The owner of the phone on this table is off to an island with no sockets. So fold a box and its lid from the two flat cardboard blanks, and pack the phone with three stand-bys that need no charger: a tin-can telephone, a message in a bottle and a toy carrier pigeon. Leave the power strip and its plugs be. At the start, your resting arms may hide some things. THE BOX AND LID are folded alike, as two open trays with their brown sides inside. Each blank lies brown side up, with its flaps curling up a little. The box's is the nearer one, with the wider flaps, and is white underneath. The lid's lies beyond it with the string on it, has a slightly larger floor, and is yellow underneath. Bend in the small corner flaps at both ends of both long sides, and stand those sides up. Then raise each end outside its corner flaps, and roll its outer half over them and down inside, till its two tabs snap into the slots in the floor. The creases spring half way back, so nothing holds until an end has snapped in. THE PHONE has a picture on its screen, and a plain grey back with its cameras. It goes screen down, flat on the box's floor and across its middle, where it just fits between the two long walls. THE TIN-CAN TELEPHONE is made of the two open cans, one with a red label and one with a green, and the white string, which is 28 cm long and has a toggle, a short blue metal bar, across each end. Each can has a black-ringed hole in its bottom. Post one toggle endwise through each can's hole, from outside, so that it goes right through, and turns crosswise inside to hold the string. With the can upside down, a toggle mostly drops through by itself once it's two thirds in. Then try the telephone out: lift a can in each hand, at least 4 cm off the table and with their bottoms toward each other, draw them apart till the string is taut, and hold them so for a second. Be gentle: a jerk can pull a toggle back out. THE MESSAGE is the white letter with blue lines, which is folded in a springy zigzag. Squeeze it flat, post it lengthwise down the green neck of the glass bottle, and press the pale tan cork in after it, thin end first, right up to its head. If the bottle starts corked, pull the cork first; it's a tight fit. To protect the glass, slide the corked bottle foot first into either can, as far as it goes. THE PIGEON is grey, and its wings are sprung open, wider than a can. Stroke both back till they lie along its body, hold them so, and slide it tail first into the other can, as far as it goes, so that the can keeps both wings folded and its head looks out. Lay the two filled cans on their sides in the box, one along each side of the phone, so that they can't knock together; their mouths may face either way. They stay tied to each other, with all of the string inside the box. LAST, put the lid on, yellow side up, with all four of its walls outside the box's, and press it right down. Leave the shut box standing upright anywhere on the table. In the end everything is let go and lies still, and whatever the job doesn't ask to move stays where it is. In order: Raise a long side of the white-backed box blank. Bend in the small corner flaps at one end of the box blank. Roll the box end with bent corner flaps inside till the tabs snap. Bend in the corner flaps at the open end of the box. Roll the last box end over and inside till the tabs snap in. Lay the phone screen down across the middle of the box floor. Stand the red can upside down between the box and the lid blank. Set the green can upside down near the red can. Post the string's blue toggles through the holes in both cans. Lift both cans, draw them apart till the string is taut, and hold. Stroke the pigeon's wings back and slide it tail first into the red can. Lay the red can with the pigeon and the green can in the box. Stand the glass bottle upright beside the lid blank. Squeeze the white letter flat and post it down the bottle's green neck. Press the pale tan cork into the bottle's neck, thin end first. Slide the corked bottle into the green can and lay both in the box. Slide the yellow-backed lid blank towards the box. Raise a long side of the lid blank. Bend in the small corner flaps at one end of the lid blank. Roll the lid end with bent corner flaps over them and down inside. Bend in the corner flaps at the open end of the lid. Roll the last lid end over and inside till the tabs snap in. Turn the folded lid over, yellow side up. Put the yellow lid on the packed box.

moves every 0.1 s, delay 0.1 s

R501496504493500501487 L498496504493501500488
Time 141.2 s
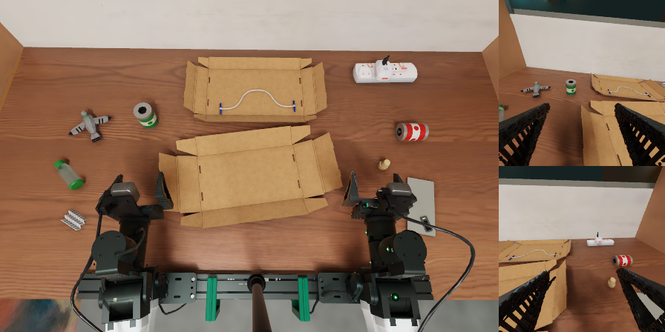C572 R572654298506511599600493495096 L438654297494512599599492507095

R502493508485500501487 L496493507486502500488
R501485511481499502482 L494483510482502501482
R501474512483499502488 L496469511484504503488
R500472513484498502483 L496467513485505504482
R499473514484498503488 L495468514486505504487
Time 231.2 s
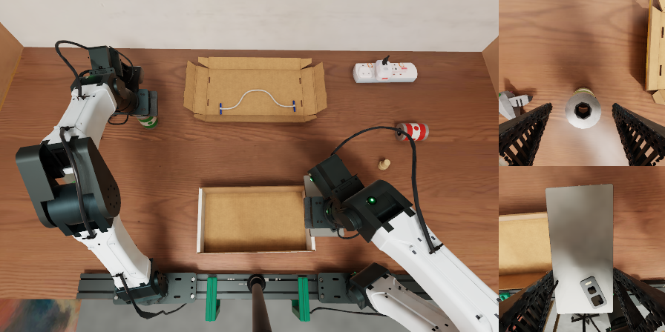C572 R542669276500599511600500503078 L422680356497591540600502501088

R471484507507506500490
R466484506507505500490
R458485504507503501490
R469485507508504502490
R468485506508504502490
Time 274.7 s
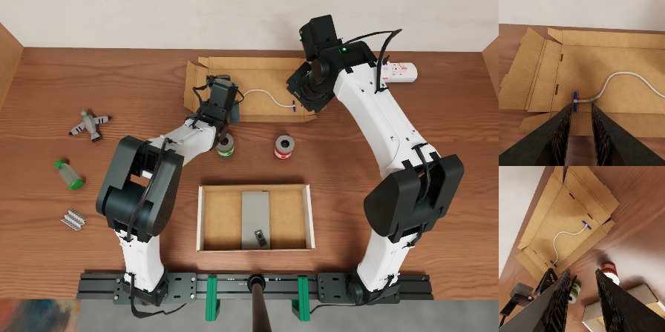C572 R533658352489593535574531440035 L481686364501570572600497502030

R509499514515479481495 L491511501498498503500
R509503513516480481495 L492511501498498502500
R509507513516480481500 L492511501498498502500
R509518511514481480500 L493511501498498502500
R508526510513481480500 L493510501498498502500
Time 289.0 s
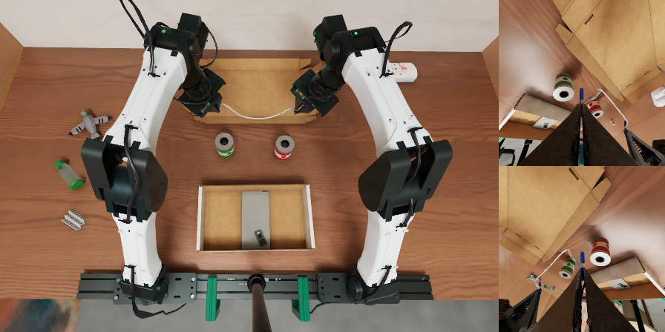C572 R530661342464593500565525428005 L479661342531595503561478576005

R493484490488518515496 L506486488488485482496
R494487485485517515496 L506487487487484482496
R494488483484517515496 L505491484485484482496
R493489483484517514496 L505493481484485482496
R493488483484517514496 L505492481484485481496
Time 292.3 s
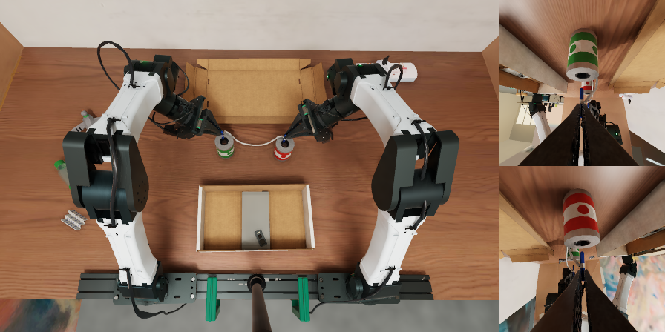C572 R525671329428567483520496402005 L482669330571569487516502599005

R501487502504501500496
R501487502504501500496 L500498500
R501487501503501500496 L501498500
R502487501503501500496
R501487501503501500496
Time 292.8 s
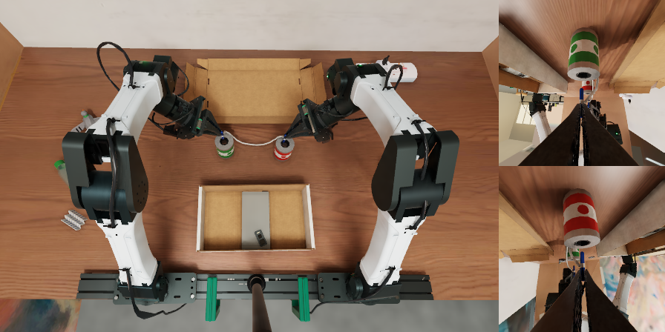C572 R525671329428567483520496402005 L482669330571569487516502599005

R501487501503501500496
R502490501503501500496 L502502500
R502493500503501500496 L503505500
R502495499503501500496 L503507500
R502496499503500500496 L504509500
R503495500504501500496 L504509500
R503496501504501500496 L504510500
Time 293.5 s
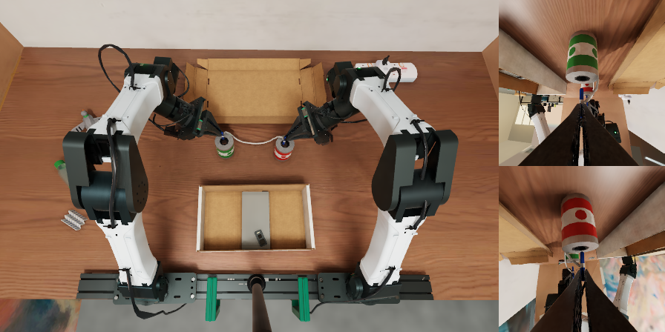C572 R525673329428567483519496402005 L482671330571569489515500599005

R503494500503501500496 L505510499
R502490501504500500496 L505510498
R501492502504500500496 L505511498
R501495502504500500496 L504511498
R501498501504500500496 L504514498
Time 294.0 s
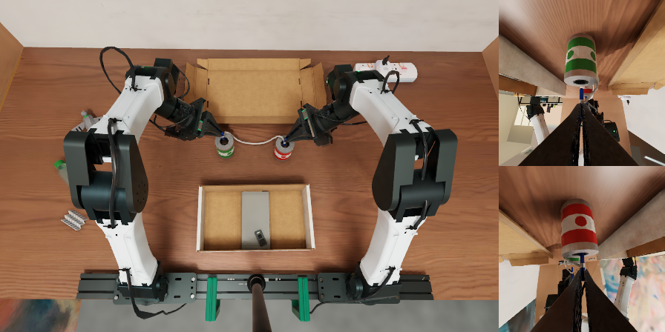C572 R526675328428567483519496402005 L482672331571569490515499599005

R501499501503500500496 L504516498
R501500501 L504518497497502500496
R501501501 L504520497497502500496
R501503501 L504522497497502500496
R501504501 L504523497497502500496
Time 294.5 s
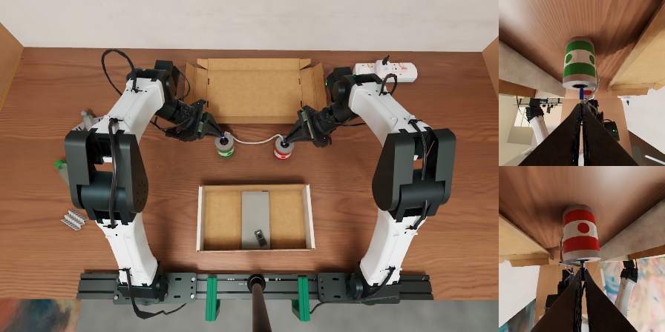C572 R526677328428567484519498402005 L482674331572569491515498599005

R501503501 L504522497496502500496
R501505500 L504523497495502500496
R501506500 L504525496495502500496
R501506500 L504525496496502500496
R501504500 L504522496496502500496
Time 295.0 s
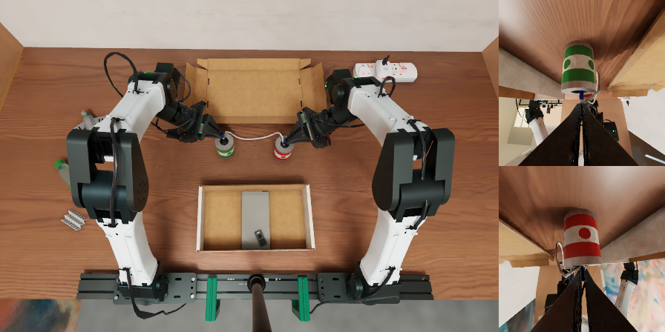C572 R526679328428568485519499402005 L482676331572569491515497599005

R501503500 L504520496495502500496
R501503500 L504518496495502500496
R501503501 L504518496495502500496
R501502500 L504518497496502500496
R501502500 L504518497496502500496
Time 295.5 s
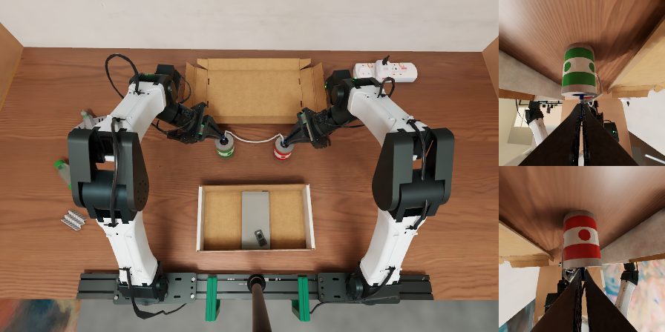C572 R526679328428568485519499402005 L482677331572569491515498599005

R501502501 L504518496496502501496
R501502501 L504518496496502501496
R501502501 L504518496496502501496
L503517497496502501496
R501502501 L503517497495501501496
L502515497496501501496
L502512498497501500496
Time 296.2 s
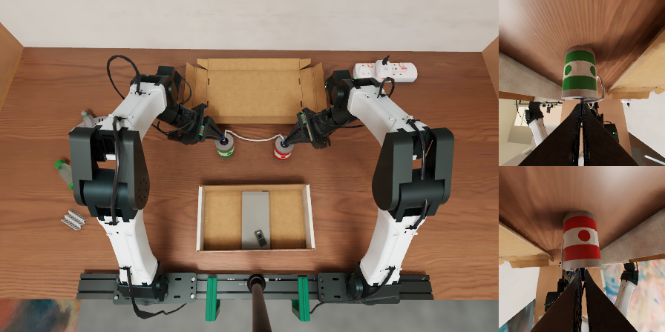C572 R526680328428567485519499402005 L482678331572569490515499599005

L502512498
L502511498
L502512498497501501496
L502511498497501501496
L502512498497501500496
L502512498497501501496
L502511498497501501496
L502511498
L502511498
L502512498
L502512498
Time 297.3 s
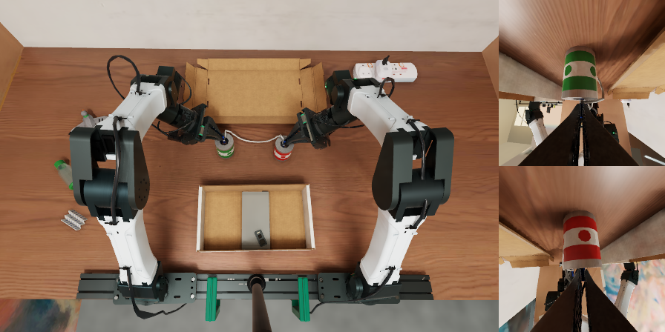C572 R526680328427567485519499402005 L482679331572569490515499599005

L502510498
L502508498
L502508498
L502507499
L502507498
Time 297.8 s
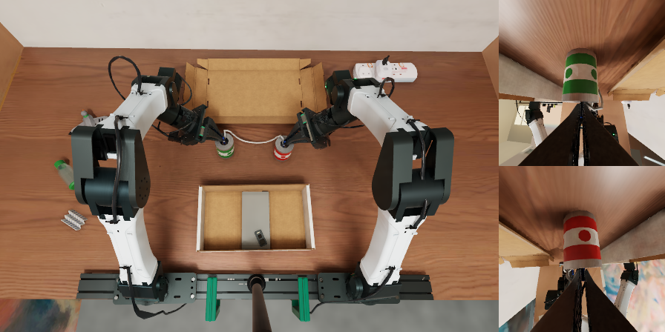C572 R526680328427567485519499402005 L482679331572569489515500599005

L502507499
L502507498
L502507499
L502507499
L502507499
L502507499
L502507499
L501507499
L501507499
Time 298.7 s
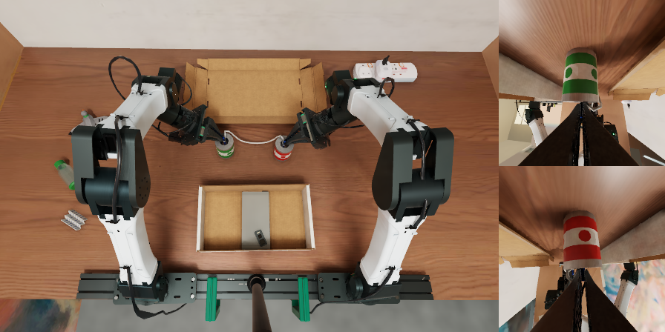C572 R526680328427567485519499402005 L483679331573568489515500599005

L500507499
L500507499
L500507499
L500507499
L500507499
L500507499
L500507499
L500507499
L500507499
L500507499
L500507499
L500507499
L500507499
L500507499
L500507499
L500507499
L500507499
L500507499
L500507499
L500507499
L500507499
L500507499
L500507499
L500507499
L500507499
L500507499
L500507499
L500506499
L500506499
L500507499
L500507499
L500507499
L500507499
L500507499
L499507500
L498508502499500502496
L498508502
L497508501
L497507501
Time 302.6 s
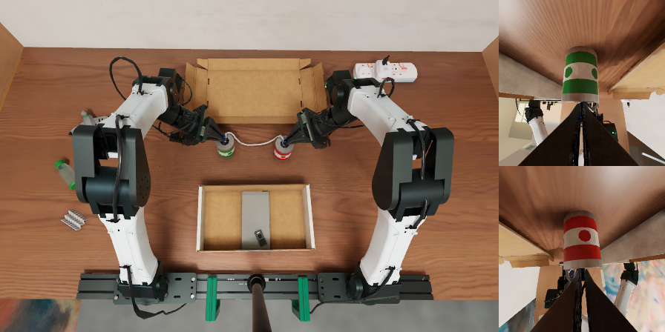C572 R526680328427567485519499402005 L483679331574567489514501599005

L497507501
L497508501
L497507501
L497508501
L497508501499500503496
R500500500500500500520 L497507501499500503520
R500500500500500500520 L497508501499500503520
R500500499500500500514 L496507501499500503514
R500500497 L496508502499500504500
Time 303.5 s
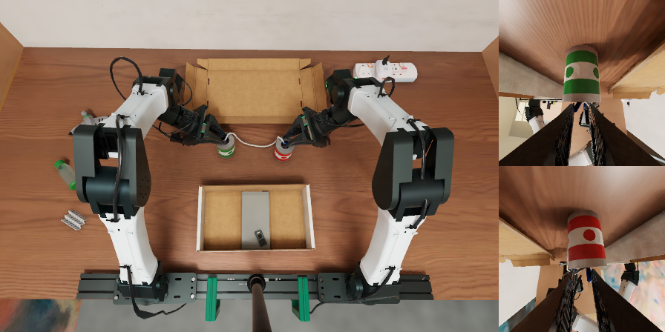C572 R526679329427567486519500402023 L483679331574566489514501599023

R500501496 L496508502500500504500
R500500496 L495508502500500504500
R500500496 L495508501499500504500
R500500496 L495508501500500504500
R500501496 L495508502500500504500
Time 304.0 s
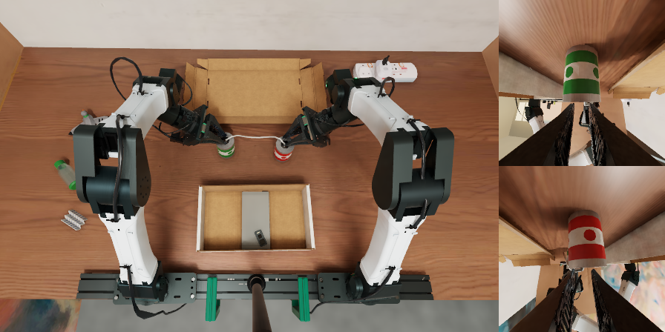C572 R526679330427567486519501402024 L484679331574566489514501599023

R500501496 L495508501500500504500
R500501496 L496508501500500504500
R500501496 L495508501499500504500
R500500496 L495508501499500504500
R500500496 L495508502500500504500
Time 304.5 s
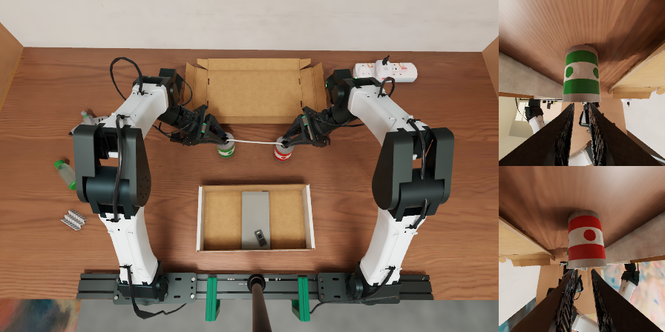C572 R526680330427567486519501402024 L484679331574566489514501599023

R500500496 L495508502500500504500
R500501496 L495508501500500504500
R500500496 L495508501500500504500
R500500496 L495508501499500504500
R500500497 L495508501500500504500
R500501497 L495508502500500504500
R500501497 L495508501500500504500
R500501497 L496508501500500504500
R500501496 L495508501499500504500
R500500496 L495508501499500504500
R500501496 L495508502500500504500
R500500497 L495508502500500504500
R500500496 L495508501500500504500
R500501497 L495508502500500504500
R500501497 L495508502500500504500
R500500496 L495508501500500504500
R500500496 L495508501500500504500
R517488497501499499500 L478495501502501504500
R534475497503498499500 L461482501504502505500
R532470502513494498506 L464477504513507506507
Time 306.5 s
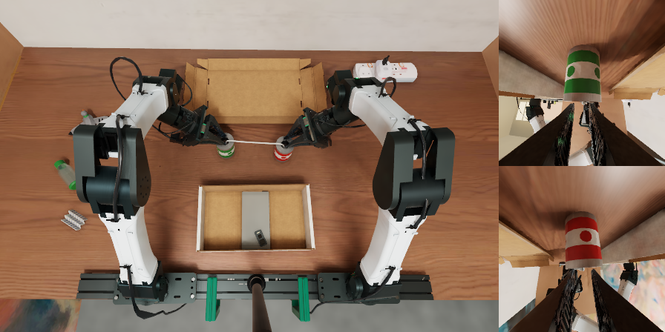C572 R528679327428568484519497402024 L482679329573567486515504599023

R518467511525490498506 L471475512524510506506
R502465509530486498507 L486474509528514506507
R494461506531485499505 L493468507531515506505
R491465502529484499507 L497466505532515506508
R489471499527484499505 L498469502530514506505
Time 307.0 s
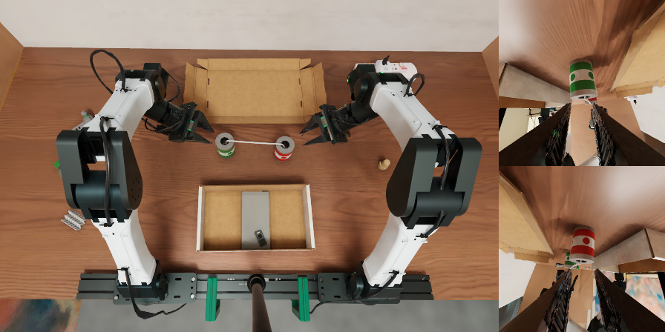C572 R537674330434575494532521407036 L474674331567574495528481594036

R488474498527484498507 L501474500528515506507
R488474497527484498505 L501477498528515506505
R488473498527484498507 L501478498528515506507
R488474498526485498505 L501477498528515506505
R489476497526485498507 L501478499528515507507
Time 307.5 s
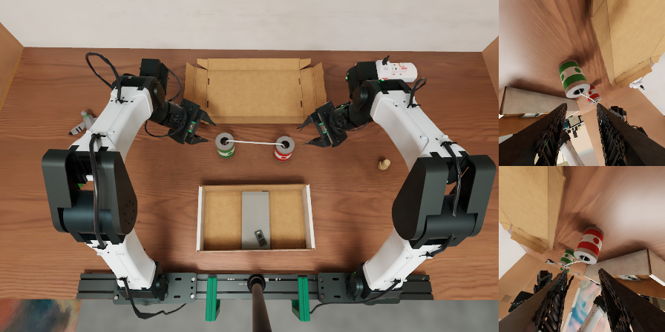C572 R536671331439579507549545425047 L475671332562578508545456578047

R488477496526484498505 L502479499528515507505
R488477496526484498507 L501481498527515507507
R488478497526484498505 L501482498527515507505
R488479496526484498507 L501483498528515507507
R488480496526484498505 L502483498528515507505
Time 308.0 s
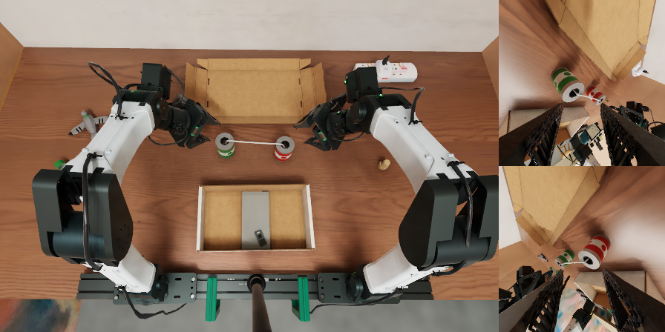C572 R535670331441578521563560451058 L477670333560577522560439552058

R488481495526483498507 L502483498528515507507
R488481495526483498505 L501483498528515507505
R488481495526483498506 L501484498527515507507
R487480495526483498500 L502484497527515508505
R487480495526483498506 L502484498528515508506
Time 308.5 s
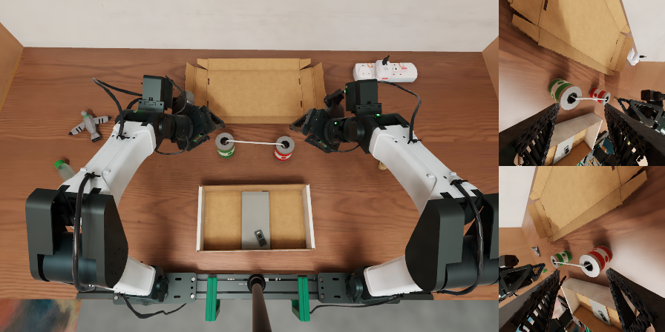C572 R533670332441573533573566483068 L479669333560572534570432520069

R486480494527483498505 L502483498528515508505
R486481494526482497506 L502483498528515507506
R486481493526482497500 L502483498528515507500
R486480494526482497505 L503484497528515507506
R486480493526482498500 L504484496528515507500
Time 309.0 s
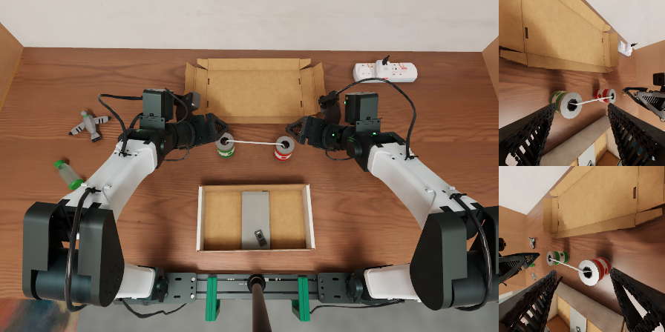C572 R532670333439566545578561516077 L480669333562564546576436487078

R485480492526482498505 L505484496528516507505
R484481491526481498500 L506484495528516507500
R483482490526480499500 L506484495528517507500
R482482490526480499500 L507484495527517506500
R482483489525479499500 L507484495528517506500
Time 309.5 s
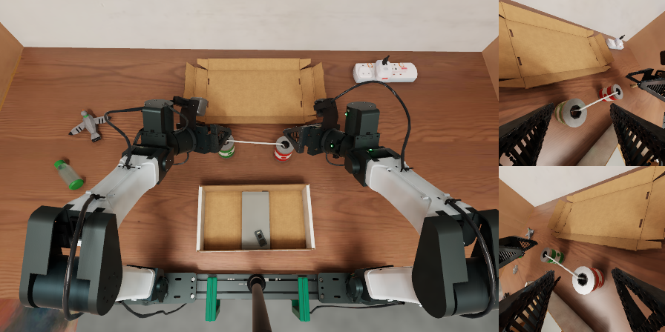C572 R531670333436556553577547543082 L481669333565555553576449459082

R483484489524479498500 L506486495528516506500
R483486489524479498500 L505490494527516507500
R484490489524480498500 L505493494526516507500
R485496488523480498500 L505497494525516507500
R485500487522480498500 L504502493524516507500
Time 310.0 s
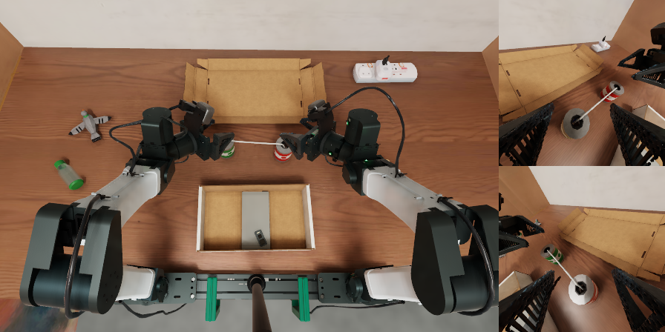C572 R528668334428541556568521571082 L484666333572539557568476430082

R486505487522480497500 L504509493524516507500
R487509488522480497500 L503513494524515507500
R490506488514485499500 L500511494516511505500
R492506488507488500500 L497510495509507504500
R493502490504491502500 L496505498507504502500
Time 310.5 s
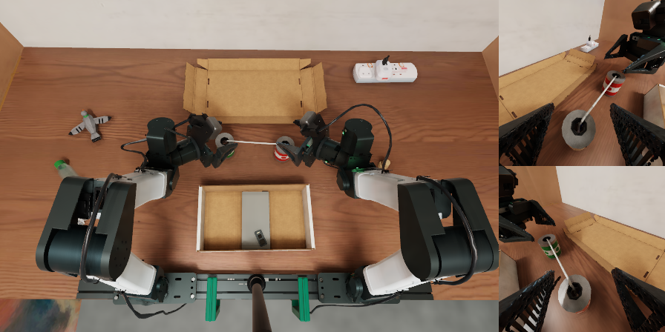C572 R525673333422534553557500583082 L487673332579532552556497417082

R493502492503493503500 L495505499506502501500
R493503491502494503500 L494506499504501501500
R494502491501494503500 L494506499
R494501492501494503500 L494504500503500500500
R493501492501494503500 L494504500503500500500
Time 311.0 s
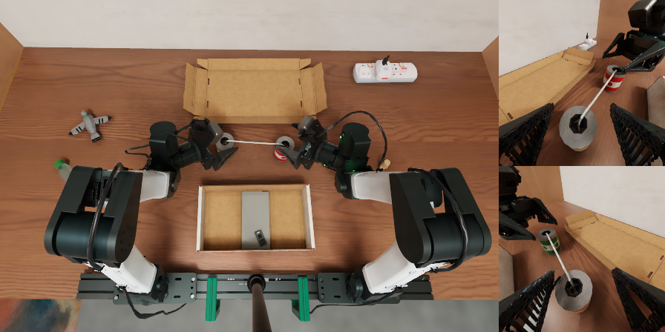C572 R525678333422533553555498583082 L488677332580531552555500416082

R494501492501494503500 L494504499
R494498492500494503500 L494501500
R494494492501494503500 L494498500
R494491493501494503500 L494495500
R494491493501494503500 L494494500503500500500
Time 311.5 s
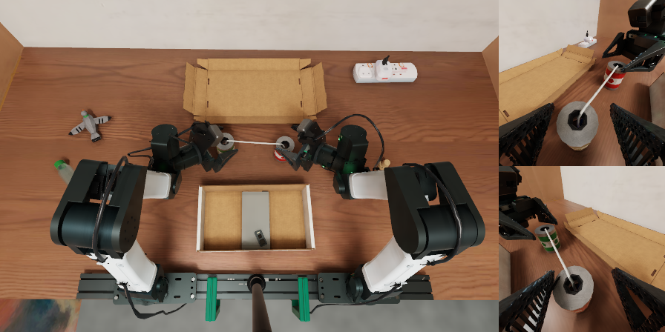C572 R525680332421533552555498584082 L487679331580531552555499416082

R494491493501495504500 L494494500503500500500
R494491493501495504500 L494494501503500500500
R494492493500495504500 L494494501503500500500
R494493492500495503500 L496494501503500500500
R494492492500495503500 L497494500503501500500
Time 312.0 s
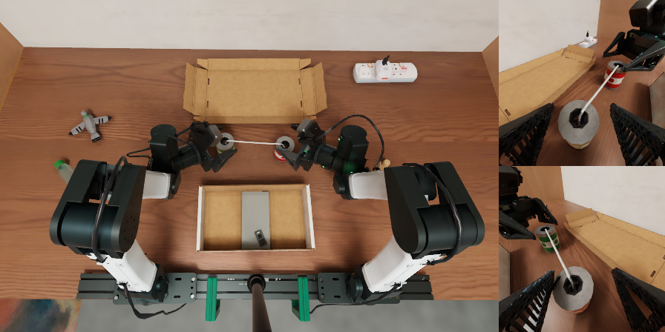C572 R525680332421532553555497584082 L487679331580531552555499416082

R494492493500495503500 L497494500503500500500
R494492493500495504500 L497495500
R494492493500495504500 L496495501
R494492493500495503500 L496495501
R494492493500495503500 L496495501
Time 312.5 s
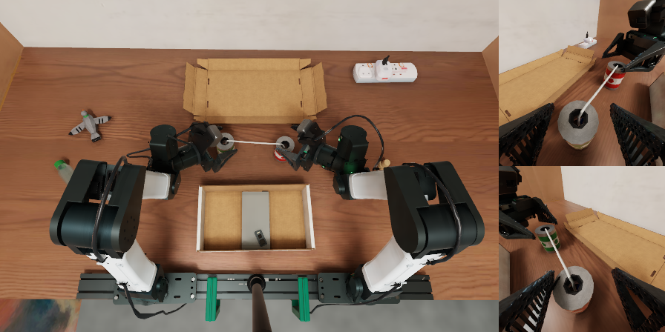C572 R525680332421532553555497584082 L487679331580531552555500416082

R494491493500495503500 L497495501
R494491493500495504500 L496495501
R494491493500495504500 L496495501
R494492493500495503500 L496495501
R494492493500495503500 L496495501
R494491493500495504500 L496495501
R494491493500495504500 L497495501
R494492493500495503500 L499495500
R494492493500495503500 L500495500
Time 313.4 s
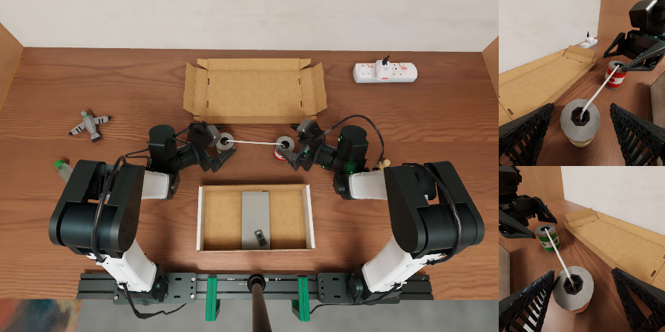C572 R525680332421532553555497584082 L486679331579531553555500417082

R494491493500495503500 L500495500
R494491493500495504500 L500495501
R494491493500495504500 L500495501
R494495492499495503500 L500498501
R493498491499495503500 L500502502501501500500
R493501490499495503500 L500506502
R493503490499495503500 L500510502
R493503491499495503500 L500513503498500501500
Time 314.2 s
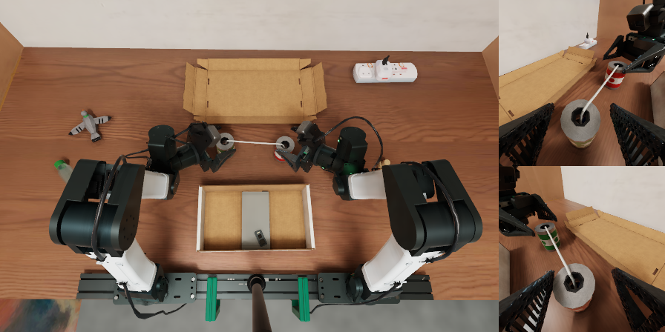C572 R525682332421533552555498584082 L486680331580530552554501416082

R493502491499495504500 L500513503
R493502492499495504500 L500512504
R493503492499495503500 L500511504
R493502492499495503500 L500511504
R493501493500495504500 L500510504
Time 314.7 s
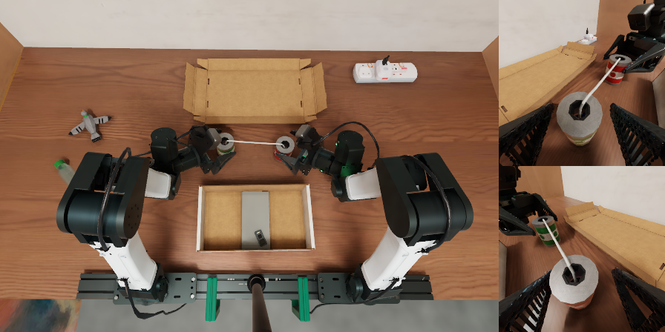C572 R525687331421534552555499584082 L486684331580531552554500416082

R493498493500495504500 L500509504
R493499492499495504500 L500509504
R493499493499495503500 L500509504
R493498493499495503500 L500509504
R493496493500495504500 L500506504
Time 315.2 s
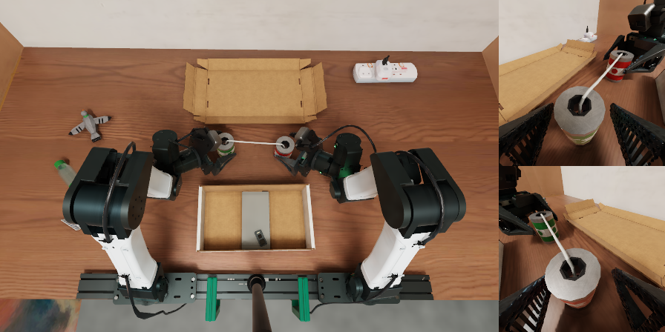C572 R525690331421534552555499584082 L486687331580531552554500416082

R493493494501495504500 L500503504
R493493493500495504500 L500502504
R493492493499495503500 L500502504
R493492493500495504500 L500502504
R493491493500495504500 L500502504
R492491494500495504500 L500502504
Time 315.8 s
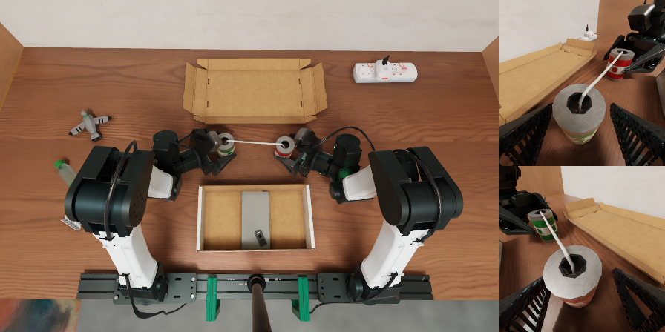C572 R525690331421533552555498584082 L486687331580531551554500416082

R493492493499495503500 L500501504
R493492493499495503500 L500500505
R493491494500495504500 L500499505
R493490494500495504500 L500499505
R492490494500495504500 L500498505
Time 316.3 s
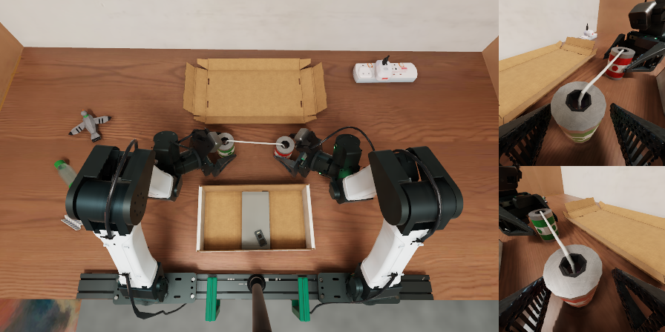C572 R525690331421534552555499584082 L486688331580532551554500416082

R493491494500495504500 L500498505
R493491494500495504500 L500498505
R493491494500495504500 L500498505
R492491494500495504500 L500498505
R492491494500495504500 L500499504
R494491495500495503500 L500500503
R494492495500496503500
R494492495500496503500
R494492496500496503500
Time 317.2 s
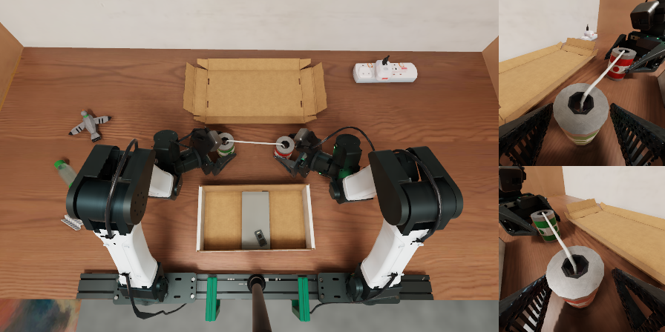C572 R525690330420533551554499584082 L486688332580531552554500416082

R494492496500496503500
R494492496500496503500
R494492496500496503500
R494492496500496503500
R494491496500496503500
R495490497501497502500
R498492500
R501495502501500500500
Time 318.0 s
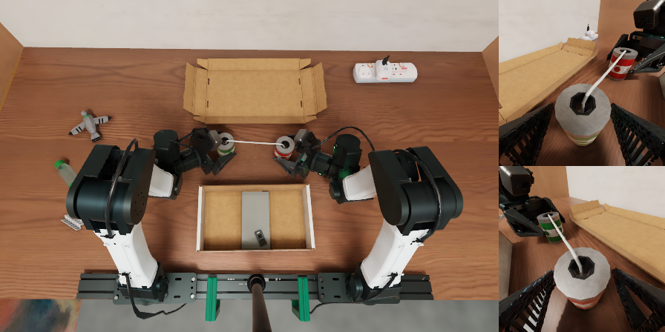C572 R524689329418532548551501586082 L486688332580531552555500416082

R500495502
R500495502
R500494502
R500494503
R500494502
R500494503
R500494503
R499494502
R499494502
R500494503
R500494503
R500494503
R500494503
R500494503
R500494503
R499494502
R499494502
R500494503
R500494503
R500493503
R500494503
R500493503
R500493503
R500493503
R500493503
R500491504503501500500
R499491505504501500500
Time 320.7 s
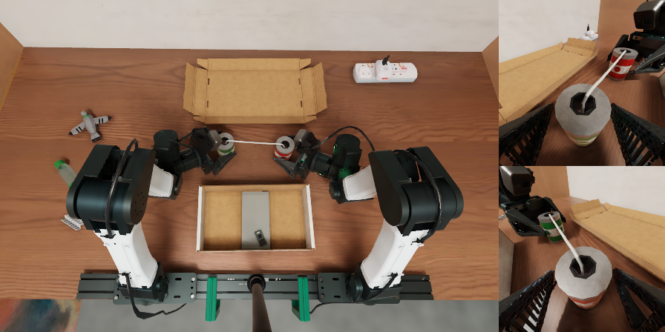C572 R524689329418532547551502586082 L486688332580531552555500416082

R500495503502501500500
R501499502
R501499502
R501499502
hold
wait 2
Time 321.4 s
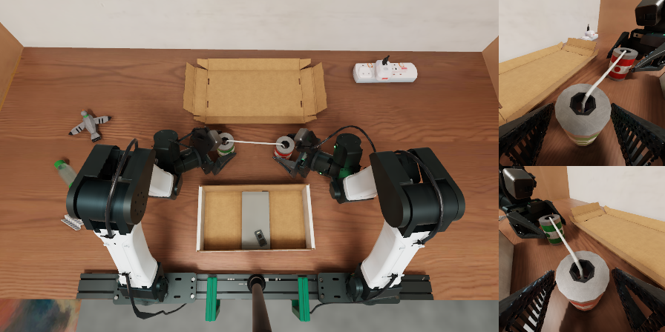C572 R524688329418531548551500586082 L486688332580531552555500416082

hold
hold
hold
hold
hold
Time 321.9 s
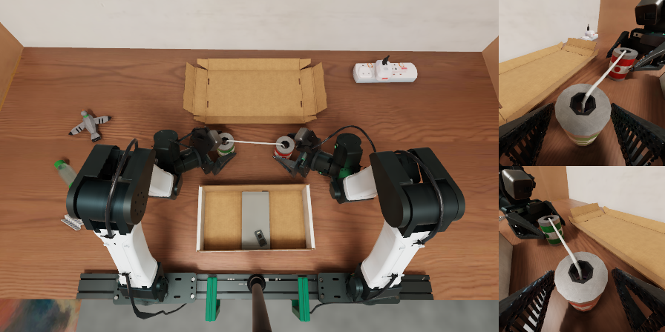C572 R524687330418531549551500586082 L486688332580531552555500416082

hold
hold
R500501499499499500460 L500500500499500500460
R500501499499499500460 L500500500499500500460
R499501499499499500479 L500500500500500500478
